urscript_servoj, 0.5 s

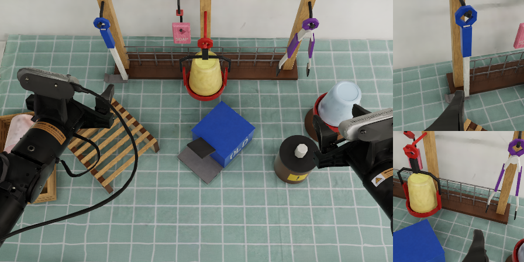R joints 14 49 -41 9 19 -11, 292 -214 269, 88 25 -40, 29 -96 2, 59. L joints -16 64 -47 15 11 -17, 356 204 252, 88 -22 -43, -24 -97 0, 74. Camera -4 -1 862, 41 2 -91, 2 -100 -2
servoj([0.2453, 0.8596, -0.7137, 0.1541, 0.3243, -0.1910]) # right
rq_move(104) # right
servoj([-0.2801, 1.1242, -0.8195, 0.2672, 0.2000, -0.3022]) # left
rq_move(67) # left

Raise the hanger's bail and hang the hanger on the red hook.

servoj([0.2105, 0.8465, -0.7463, 0.1949, 0.3992, -0.2290]) # right
rq_move(103) # right
rq_move(66) # left
